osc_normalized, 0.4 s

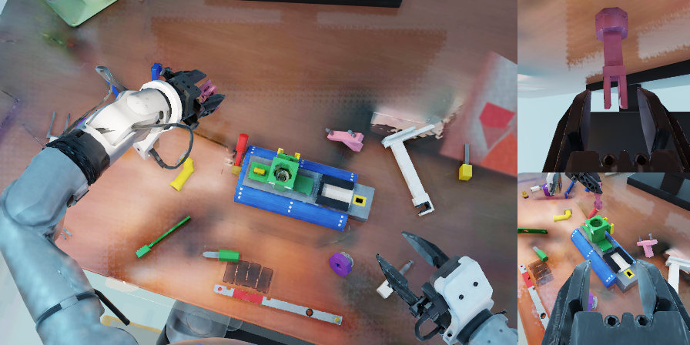R 222 -135 182, 54 77 -34, 82 -57 0, 39. L 402 160 68, 61 -38 -70, 54 84 1, 40. Camera 97 3 961, 22 6 -97, 26 -96 0

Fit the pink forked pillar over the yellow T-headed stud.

[0.000, 0.000, 0.000, 0.000, 0.000, 0.000, 0.04, 0.004, -0.003, -0.008, 0.001, 0.015, -0.008, 1.00]
